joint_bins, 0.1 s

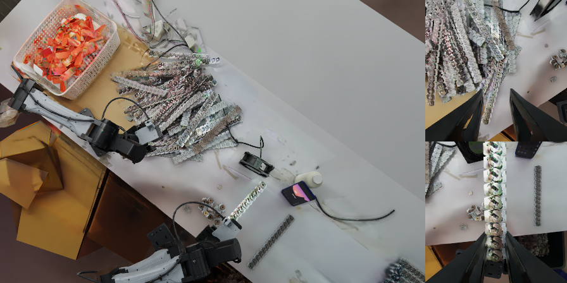R joints -18 57 55 -69 -11 -29, 202 -308 175, 37 8 -92, 23 -97 0, 30. L joints -61 66 52 -53 -19 -50, 172 82 148, 46 -16 -88, -15 -98 10, 45. Camera 251 -194 1323, 9 13 -99, 83 -56 0

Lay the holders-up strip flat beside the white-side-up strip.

114 135 129 130 124 115 0 117 121 118 131 126 124 114
